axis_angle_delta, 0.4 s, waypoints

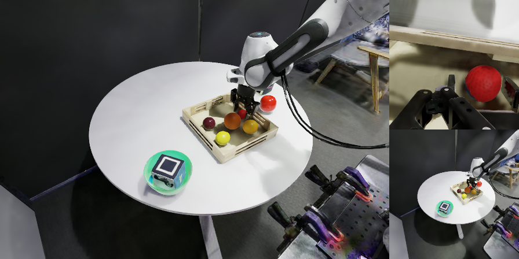R 645 -109 28, 0 0 -100, -100 -2 0, 63. Camera 217 494 622, 56 -44 -70, -61 -79 1

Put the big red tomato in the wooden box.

position: -0.4 -0.4 3.4; rotation: 0.03 0.14 -0.99 3.3; gripper: 6.3
